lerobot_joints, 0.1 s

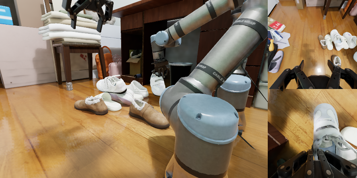R joints -81 -90 -117 -69 77 -124, 447 -344 147, -6 -24 -97, 72 66 -21, 14. L joints -44 -53 -111 -85 71 42, 371 280 414, 47 0 -88, 0 -100 -1, 88. Camera -64 522 339, 66 -71 -26, -73 -68 0
{"right_j1.pos": -80.8, "right_j2.pos": -89.9, "right_j3.pos": -117.1, "right_j4.pos": -68.7, "right_j5.pos": 76.6, "right_j6.pos": -123.9, "right_grip.pos": 16, "left_j1.pos": -44.2, "left_j2.pos": -52.9, "left_j3.pos": -111.5, "left_j4.pos": -85.2, "left_j5.pos": 70.8, "left_j6.pos": 41.8, "left_grip.pos": 100}

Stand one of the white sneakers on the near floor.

{"right_j1.pos": -83.0, "right_j2.pos": -87.6, "right_j3.pos": -123.6, "right_j4.pos": -65.8, "right_j5.pos": 76.2, "right_j6.pos": -144.8, "right_grip.pos": 0, "left_j1.pos": -44.2, "left_j2.pos": -52.9, "left_j3.pos": -111.5, "left_j4.pos": -85.2, "left_j5.pos": 70.8, "left_j6.pos": 41.8, "left_grip.pos": 100}
